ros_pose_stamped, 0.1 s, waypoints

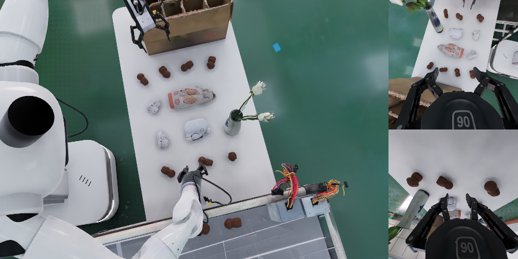R 425 -63 86, 12 46 -88, -98 -10 -18, 53. L 354 401 287, 26 -47 -84, -94 -32 -12, 98. Camera 404 -215 1333, 4 24 -97, 99 -15 0
right_pose: {position: {x: 0.4246, y: -0.0629, z: 0.0856}, orientation: {x: -0.733, y: 0.635, z: 0.111, w: 0.219}}
right_gripper: {position: 0.0532}
left_pose: {position: {x: 0.3543, y: 0.4012, z: 0.2875}, orientation: {x: 0.769, y: -0.574, z: 0.256, w: 0.116}}
left_gripper: {position: 0.0982}

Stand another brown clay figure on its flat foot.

right_pose: {position: {x: 0.3962, y: -0.0627, z: 0.0862}, orientation: {x: -0.779, y: 0.580, z: 0.119, w: 0.206}}
right_gripper: {position: 0.0535}
left_pose: {position: {x: 0.3542, y: 0.4009, z: 0.2874}, orientation: {x: 0.769, y: -0.574, z: 0.256, w: 0.115}}
